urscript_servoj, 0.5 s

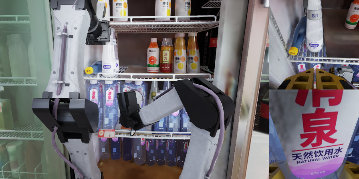R joints 44 81 45 20 53 11, 364 26 369, 97 -16 -16, -16 -99 2, 55. L joints 3 72 139 -87 1 0, 205 151 668, 94 4 -34, 4 -100 0, 0. Camera -432 -16 651, 97 7 -22, 8 -100 0
servoj([0.7663, 1.4084, 0.7822, 0.3566, 0.9258, 0.1906]) # right
rq_move(105) # right
servoj([0.0524, 1.2516, 2.4231, -1.5136, 0.0208, 0.0057]) # left
rq_move(255) # left

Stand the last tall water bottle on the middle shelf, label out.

servoj([0.7736, 1.3970, 0.7732, 0.3541, 0.9193, 0.1922]) # right
rq_move(65) # right
